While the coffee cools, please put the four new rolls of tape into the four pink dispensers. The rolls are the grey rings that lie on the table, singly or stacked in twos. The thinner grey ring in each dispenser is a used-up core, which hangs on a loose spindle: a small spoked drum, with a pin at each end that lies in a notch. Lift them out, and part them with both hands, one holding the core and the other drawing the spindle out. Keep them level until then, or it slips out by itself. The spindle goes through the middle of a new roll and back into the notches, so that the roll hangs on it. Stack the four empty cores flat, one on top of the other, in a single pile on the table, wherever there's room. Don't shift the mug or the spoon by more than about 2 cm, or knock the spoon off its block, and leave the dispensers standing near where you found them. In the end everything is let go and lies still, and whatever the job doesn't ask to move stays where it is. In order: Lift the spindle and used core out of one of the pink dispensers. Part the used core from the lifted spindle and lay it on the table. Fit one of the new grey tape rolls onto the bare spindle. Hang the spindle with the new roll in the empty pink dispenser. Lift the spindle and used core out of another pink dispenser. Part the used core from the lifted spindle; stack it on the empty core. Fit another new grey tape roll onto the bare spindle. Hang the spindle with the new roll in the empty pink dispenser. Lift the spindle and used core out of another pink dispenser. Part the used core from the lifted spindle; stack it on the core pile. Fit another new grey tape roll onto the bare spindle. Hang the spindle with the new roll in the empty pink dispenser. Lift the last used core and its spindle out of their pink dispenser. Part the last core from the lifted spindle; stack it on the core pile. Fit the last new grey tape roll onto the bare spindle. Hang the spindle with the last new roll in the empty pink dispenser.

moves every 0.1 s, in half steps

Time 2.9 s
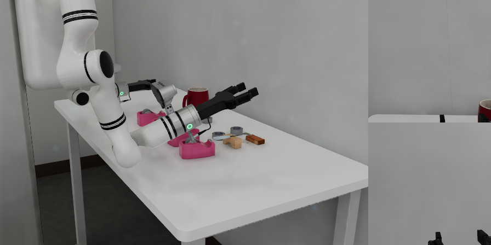C518 R544555497589463528530498405062e454536460 L477585656583497556556500417063e393539596

R494512514498496513466 L510492476515502508483
R487524529495492526466 L520484453530506518483
R480534537495486539478 L530474425544510529490
R477542542492484546495 L532468409554508536500
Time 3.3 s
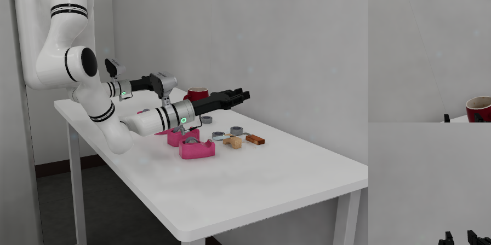C518 R541560504592483536536501407029e448532448 L483580645586497552550533420047e385539593

R470552555491480555500 L535464398557514538500
R465558566489478564500 L534464396555516540500
R464550563490480559500 L531462397550528542500
R466538556494484550500 L525462399541538542500e421470515
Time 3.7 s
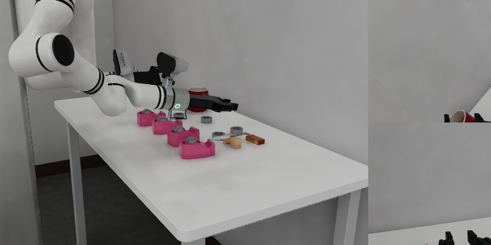C518 R535571516585524547547508412029e443526437 L491572622593505536520574436047e371536590

R469534544493488542500 L514464411535550542500e425456551
R469522544498492536500e559486481 L507466415523558543500
R467524545492492538500 L499464423524564541500
R466526547485488540500 L496462420521568536500
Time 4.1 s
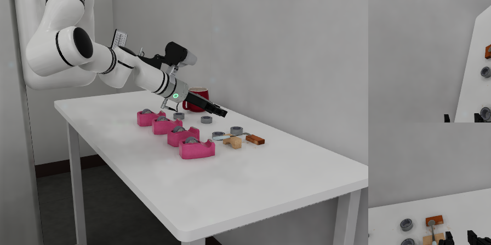C518 R528578525571550550549516414029e455523436 L493564604596529497473583451047e364524607

R457526554477488542500 L491462428525568516500
R448524559471488544500 L488456431527570494500
R432520568465486545500 L484460459528560467500
R426516567456486544500 L492448471526554445500
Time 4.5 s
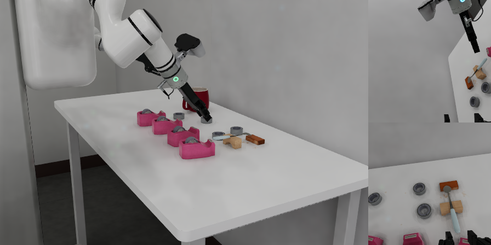C518 R519584534549577541550513415029e482518448 L491557591589527463464590477047e378500635

R415510575453484545500e606458686 L484466459517548443500
R409510574451484546500e568452697 L485466456513544444500
R432506559462488534500 L487480462507532460500
R444506543472492525500 L492484471504524472500
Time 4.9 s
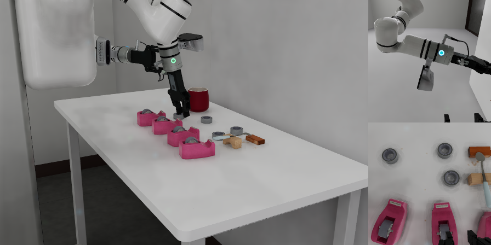C518 R502587548518598513556501417029e496510484 L487551583578499438496600495047e391508633

R472504519485496513500 L495492483500512485500
R490498509 L500498492
L499500496
hold
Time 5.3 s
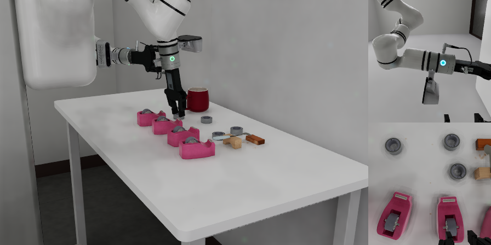C518 R499587550514599510557500418029e496509490 L486550582576496435500600494047e394511631

hold
R500506500
R501512502
R499514502
R498514501
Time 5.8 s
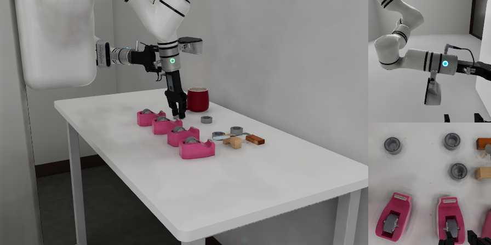C518 R499588550514599510557500418029e495509491 L486550582576496435500600494047e394511631

R498516501
R498514501
R498514501
R498516501
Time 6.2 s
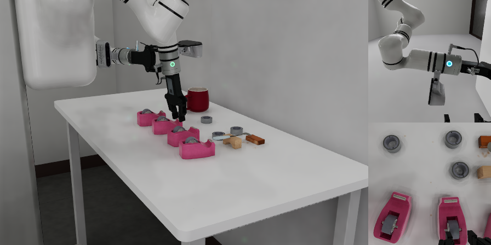C518 R499591551514599510557500418029e495510490 L486550582576496435500600494047e394511631

R498514501
R499514502
R501516502
R498514501
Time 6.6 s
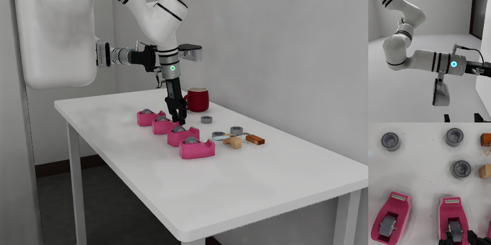C518 R499594551514599510557500418029e494511491 L486550582576496435500600494047e394511631

R498514501
R501516502
R500514500
R500514500
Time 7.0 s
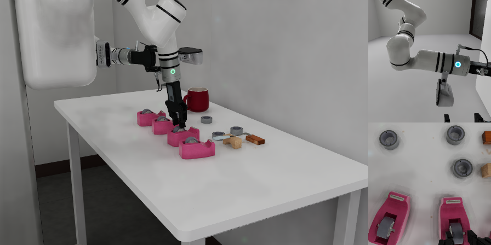C518 R499596551514599510557500418029e493512491 L486550582576496435500600494047e394511631

R501516502
R500510500
R498508501
R498508501
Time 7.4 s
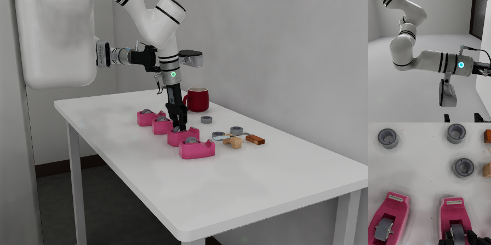C518 R500598551514599510557500418029e493513491 L486550582576496435500600494047e394511631

R498508501
R498508501
R498510501
R498510501e504494499
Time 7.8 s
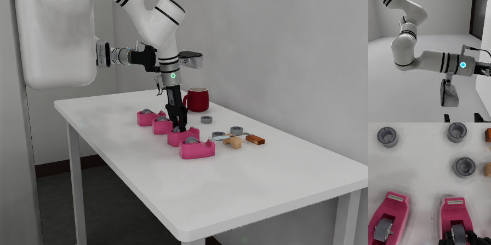C518 R500599551514599510557500418029e493513491 L486550582576496435500600494047e394511631

R500500500
hold
R500500500
hold
